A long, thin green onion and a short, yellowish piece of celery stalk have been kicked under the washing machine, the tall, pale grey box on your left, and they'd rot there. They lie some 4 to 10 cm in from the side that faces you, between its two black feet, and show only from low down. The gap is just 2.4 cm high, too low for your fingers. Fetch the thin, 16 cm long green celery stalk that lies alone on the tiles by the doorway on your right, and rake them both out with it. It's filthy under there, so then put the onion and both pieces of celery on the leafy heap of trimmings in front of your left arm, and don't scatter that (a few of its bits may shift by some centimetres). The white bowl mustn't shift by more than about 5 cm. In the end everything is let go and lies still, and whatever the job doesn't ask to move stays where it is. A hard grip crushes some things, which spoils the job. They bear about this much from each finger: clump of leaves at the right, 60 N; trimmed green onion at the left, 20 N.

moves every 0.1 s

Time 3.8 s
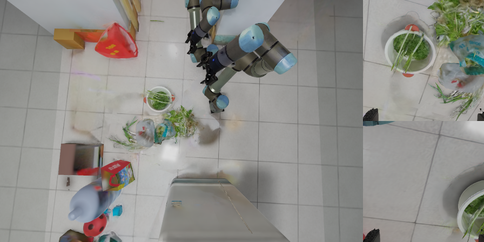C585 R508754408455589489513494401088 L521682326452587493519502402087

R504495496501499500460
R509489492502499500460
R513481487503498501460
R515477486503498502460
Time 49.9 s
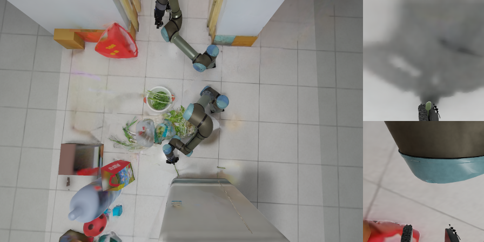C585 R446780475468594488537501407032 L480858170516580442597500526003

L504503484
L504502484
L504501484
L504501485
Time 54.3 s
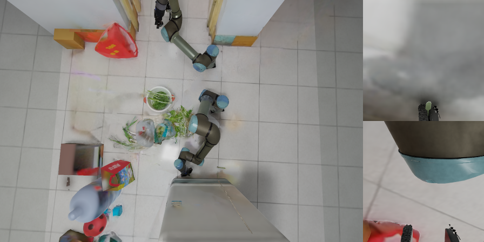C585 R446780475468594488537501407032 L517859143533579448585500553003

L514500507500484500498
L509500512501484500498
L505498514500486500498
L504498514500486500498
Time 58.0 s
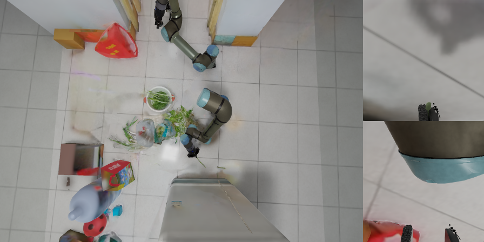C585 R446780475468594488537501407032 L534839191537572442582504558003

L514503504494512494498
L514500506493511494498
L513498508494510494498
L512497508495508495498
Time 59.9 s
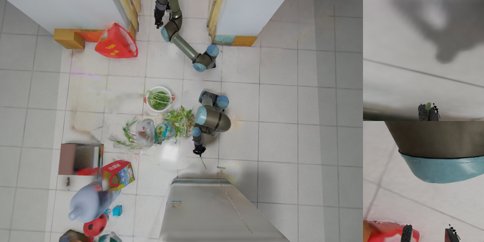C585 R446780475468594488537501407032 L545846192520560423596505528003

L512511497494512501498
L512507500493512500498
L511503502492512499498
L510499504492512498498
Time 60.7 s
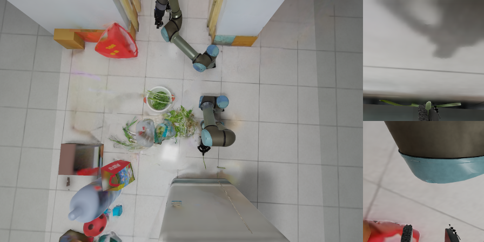C585 R446780475468594488537501407032 L552847194497544410600504499003

L503492506494505496498
L502495504496503498498
L501497502
hold
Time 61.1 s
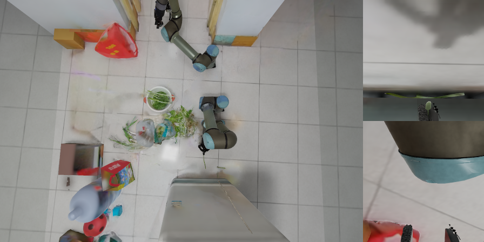C585 R446780475468594488537501407032 L552845195494539408600501494003

hold
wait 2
L501501498501500499498
L504503495502500499498
L508507490504499498498
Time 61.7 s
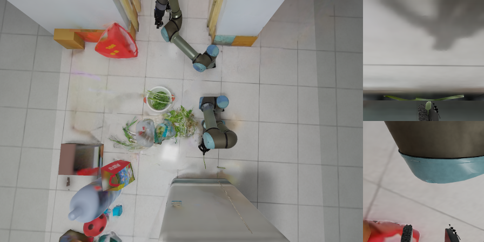C585 R446780475468594488537501407032 L553845195495541409600500494003

L512510485506499498498
L515513480509499498498
L518514478511499498498
L521514477512499498498
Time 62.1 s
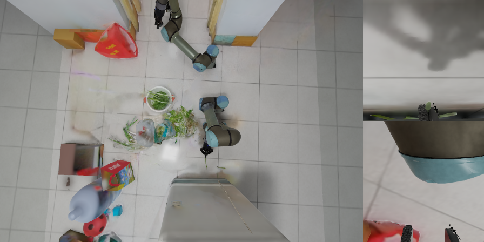C585 R446780475468594488537501407032 L559851188497552414600498495003

L524514478512499498498
L526513479513499499498
L527511481513499499498
L527508484513500500498
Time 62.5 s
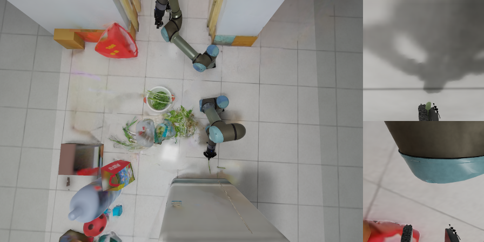C585 R446780475468594488537501407032 L568855181499565424600497496002

L526506487512500500498
L525503490512500501498
L522500493511499501498
L520498495510499501498
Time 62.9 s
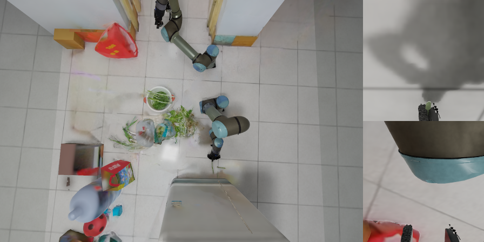C585 R446780475468594488537501407032 L577857178498576435600499496002

L516498497508500501498
L512498498505500501498
L508498499503500501498
L503499499
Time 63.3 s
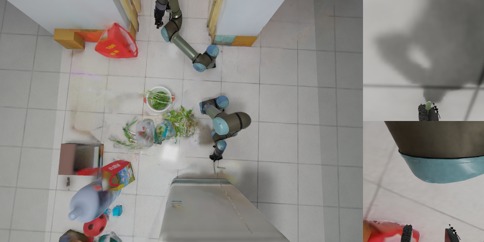C585 R446780475468594488537501407032 L580857178498580440600500496002

L501499499
hold
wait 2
L500502493
L500504488
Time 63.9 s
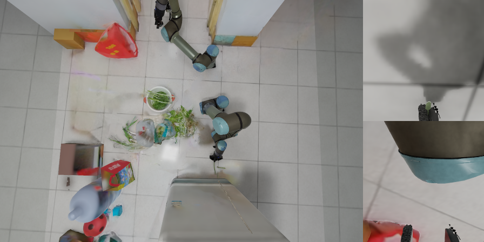C585 R446780475468594488537501407032 L581857176498580440600500496002

L499505486
L499505487
L499504485
L500504485
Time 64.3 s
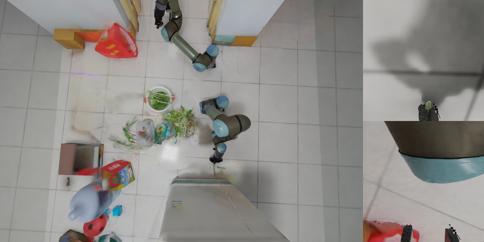C585 R446780475468594488537501407032 L581858171498580440600500496002

L499502485
L499502485
L499501485
L499501485
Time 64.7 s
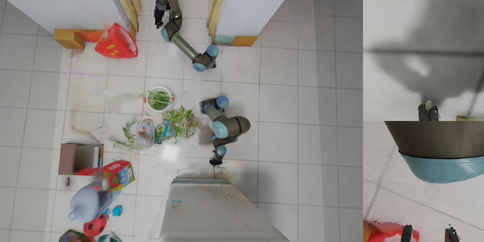C585 R446780475468594488537501407032 L580858165498580440600500496002

L499501485
L499501485
L499501486
L499501485
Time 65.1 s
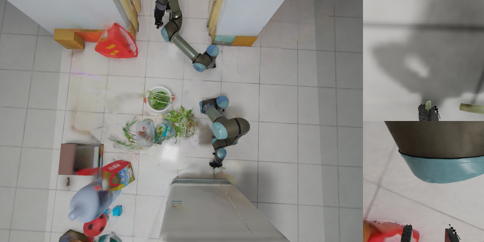C585 R446780475468594488537501407032 L580858160498580440600500496002

L499501485
L499501485
L499501485
L499501485
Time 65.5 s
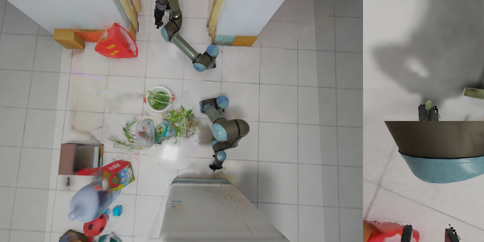C585 R446780475468594488537501407032 L580858154498580440600500496002

L499501485
L499501485
L499501485
L499501485
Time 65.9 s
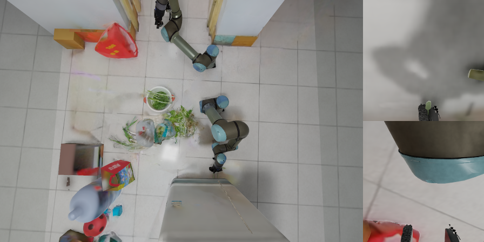C585 R446780475468594488537501407032 L580859149498580440600500496002

L499501485
L499501485
L500501485500501500498
L500501485500502500498
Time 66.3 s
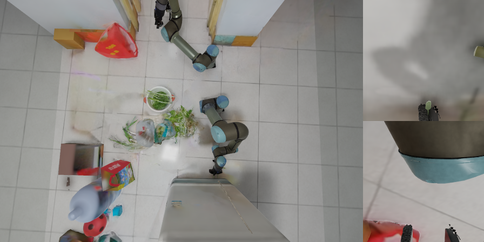C585 R446780475468594488537501407032 L579859143497580440600500495002

L501501485
L504501490500508500498
L508501494500513500498
L511500500500518500498
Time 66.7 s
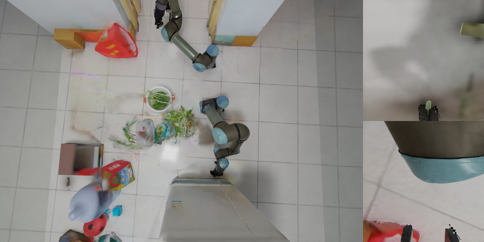C585 R446780475468594488537501407032 L581859140490580441599500484002

L512500503500519500498
L513499505500520500498
L513500506500521500498
L512499505500520500498
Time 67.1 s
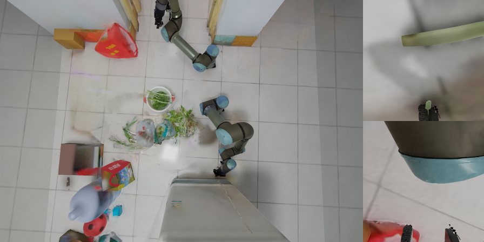C585 R446780475468594488537501407032 L585859141476580445592500460002

L513499505500520500498
L513498505500520500498
L513499505500521500498
L512499505500521500498
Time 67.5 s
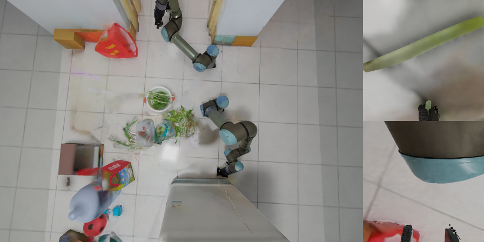C585 R446780475468594488537501407032 L589859143462580454578501438002

L513499505500520500498
L509498508500520500498
L505498510499520500498
L498498511499516500498
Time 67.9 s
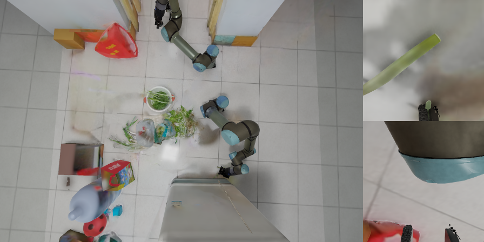C585 R446780475468594488537501407032 L592859146453580463562501422002

L495499510499511500498
L493499509500507500498
L493499509500507500498
L495499506500504500498
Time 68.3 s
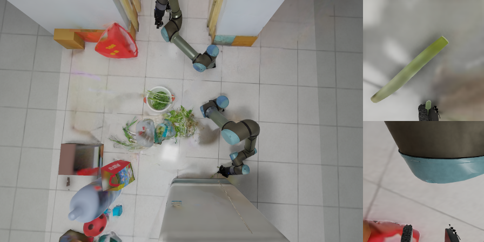C585 R446780475468594488537501407032 L590859150449580469552500414002

L495499505500504500498
L495500505500504500498
L494500507500505500498
L495498505500504500498
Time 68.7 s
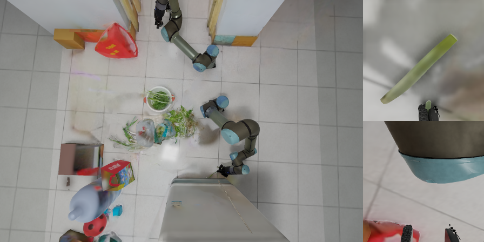C585 R446780475468594488537501407032 L589859151447580472547500412002

L495499505500503500498
L495499505500503500498
L497499504500503500498
L497499503
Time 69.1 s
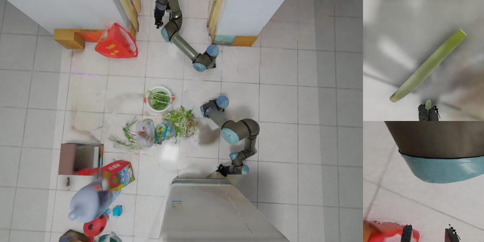C585 R446780475468594488537501407032 L587859153446580474544501410002

L498500503500502500498
L498499502500502500498
L497499503500503500498
L497499503
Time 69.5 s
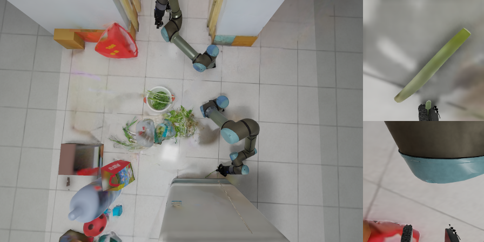C585 R446780475468594488537501407032 L586859154445580476542501409002

L497499502
L498499502499502499498
L498500503
L498500503
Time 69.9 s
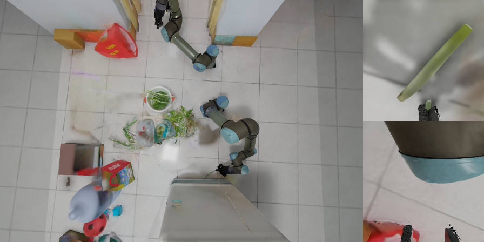C585 R446780475468594488537501407032 L586859155445580476540500408002

L498500503501501500498
L498499502500502500498
L498499503
L498499502500502500498
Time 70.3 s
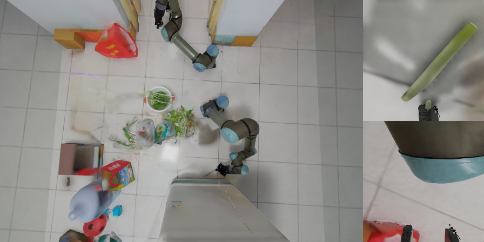C585 R446780475468594488537501407032 L585859155445580477538500408002

L497500503
L498500502500502500498
L498500502
hold
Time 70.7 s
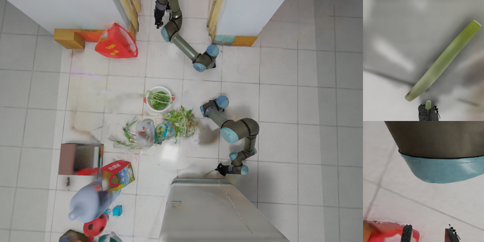C585 R446780475468594488537501407032 L585859156445580478537500407002

hold
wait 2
L497499496500495501498
L494499491500489502498
L490500488500485502498
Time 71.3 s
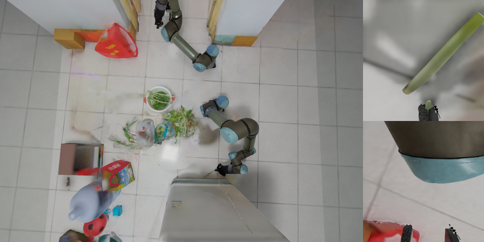C585 R446780475468594488537501407032 L583858154445579473544500410002

L488501489500485501498
L488502491500487500498
L488501492500487500498
L488502493500487500498
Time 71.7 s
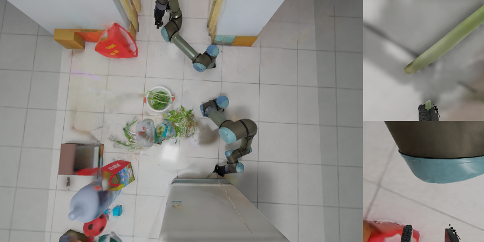C585 R446780475468594488537501407032 L579858151451579464559500419002

L487502493500487500498
L487502492500487500498
L486502492500488500498
L486502492500488500498
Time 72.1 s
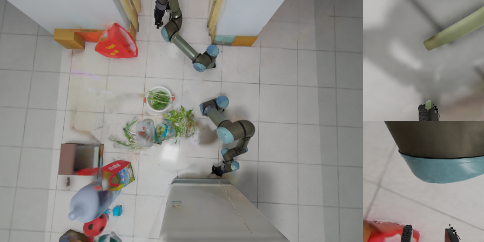C585 R446780475468594488537501407032 L574858148457579456571500430002

L487502493501488500498
L487501492501487500498
L487501492500487500498
L486502492500487500498
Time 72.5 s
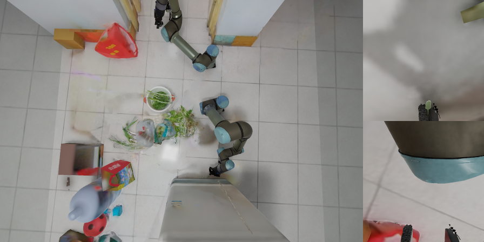C585 R446780475468594488537501407032 L569858145464579450581500442002

L487502493500487500498
L487502493501487500498
L488501492500488500498
L487502491500488500498
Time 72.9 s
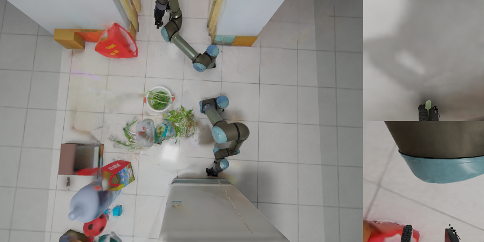C585 R446780475468594488537501407032 L565858142472579446589500454002

L488501492500489500498
L491501495500497500498
L495500498500505500498
L500501501500515500498
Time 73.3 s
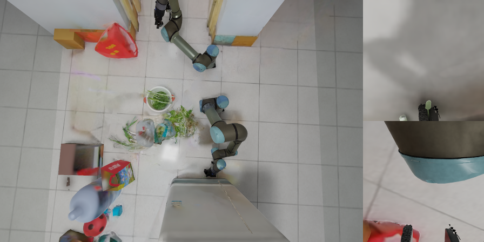C585 R446780475468594488537501407032 L561858141475579444591500459002

L504501503500518500498
L506500504500521500498
L505498504499521500498
L502498502499515500498
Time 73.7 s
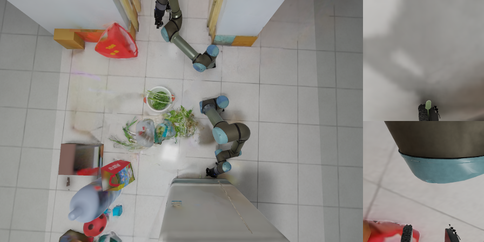C585 R446780475468594488537501407032 L562859142460579453576500436002

L499499501499508500498
L494500498500496500498
L492500497500491500498
L491500497500487500498
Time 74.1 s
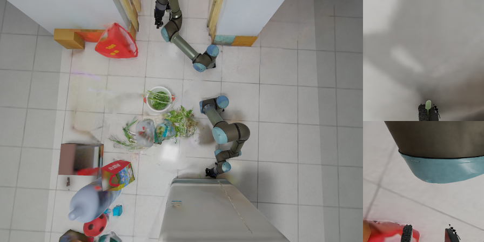C585 R446780475468594488537501407032 L560858142462579452579500438002

L495502499501492500498
L494502499501492500498
L495502498500492500498
L493501497500490500498
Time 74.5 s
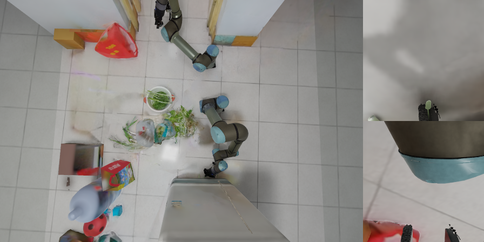C585 R446780475468594488537501407032 L558858141468579448585500447002

L494502498500492500498
L495501499500493500498
L495501499500496500498
L496502500
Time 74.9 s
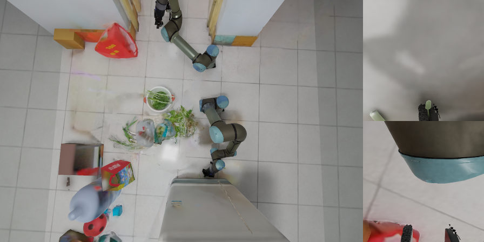C585 R446780475468594488537501407032 L556858141471579446589500454002

L495502500
L497501500500499500498
L497501500
L499501501500503500498
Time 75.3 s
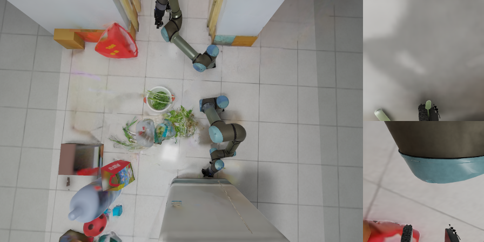C585 R446780475468594488537501407032 L555858141472579446589500454002

L500502503500507500498
L501501503500510500498
L502499502500510500498
L501499502500510500498
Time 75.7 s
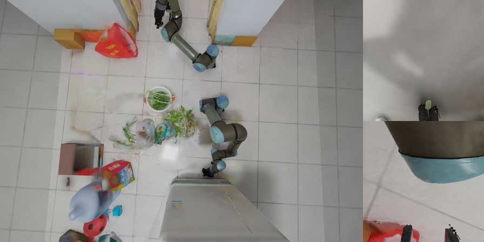C585 R446780475468594488537501407032 L555859142465579450583501444002

L502499502500509500498
L501499502499509500498
L502499502500509500498
L502499501500508500498
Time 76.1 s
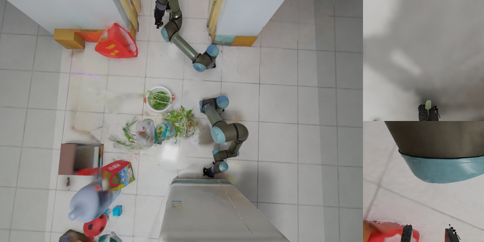C585 R446780475468594488537501407032 L555859143460579454576501435002

L502499501500508499498
L501499501499508499498
L501499501499509500498
L502499500500506500498
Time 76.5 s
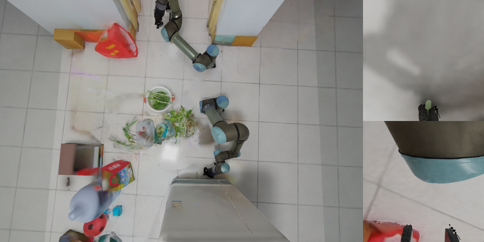C585 R446780475468594488537501407032 L555859144455579458569500427002

L502499500500503500498
hold
hold
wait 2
L496500496500495500498
